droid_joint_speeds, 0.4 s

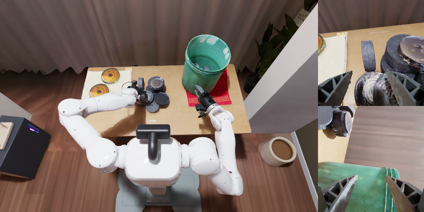R joints -114 -57 112 -125 -48 -24 23, 445 -242 269, 89 45 -12, 7 12 99, 49. L joints 3 -43 23 -105 -114 6 47, 545 131 131, 72 -10 -69, -15 -99 -1, 58. Camera -191 -34 1238, 47 1 -88, 0 -100 -2

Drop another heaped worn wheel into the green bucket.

[-0.12, -0.14, -0.06, 0.20, -0.19, -0.18, -0.39, 0.38, 0.17, -0.14, -0.09, 0.11, 0.01, -0.25, 0.21, 0.27]
